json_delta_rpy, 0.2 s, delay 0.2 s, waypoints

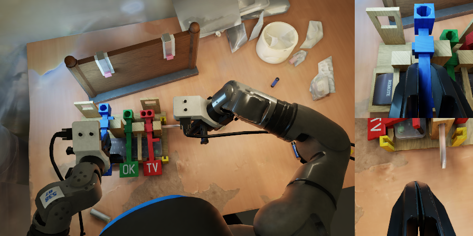R 247 -119 73, 3 51 -86, 91 -37 -19, 0. L 314 72 103, 71 -28 -64, -36 -93 1, 12. Camera 90 -14 687, 32 -14 -94, -40 -92 0

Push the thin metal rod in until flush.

{"right": {"position": {"x": 19.4, "y": -10.7, "z": -18.0}, "rotation": {"roll": -7.7, "pitch": -3.5, "yaw": 1.2}}, "left": {"position": {"x": 8.0, "y": 6.7, "z": 5.9}, "rotation": {"roll": 0.0, "pitch": -1.5, "yaw": 1.7}, "grip": 0.00}}
